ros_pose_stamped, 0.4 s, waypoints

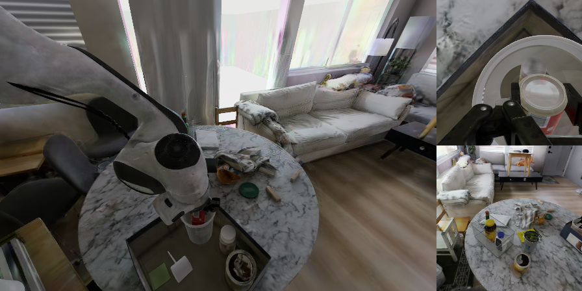R 471 -280 121, 27 18 -94, 54 -84 -1, 44. Camera 240 -518 606, 67 47 -57, 58 -82 0
pose: {position: {x: 0.4712, y: -0.2798, z: 0.1213}, orientation: {x: -0.947, y: -0.276, z: -0.158, w: 0.050}}
gripper: {position: 0.0443}

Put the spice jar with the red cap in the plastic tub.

pose: {position: {x: 0.4714, y: -0.2784, z: 0.1222}, orientation: {x: -0.946, y: -0.278, z: -0.158, w: 0.050}}
gripper: {position: 0.0593}
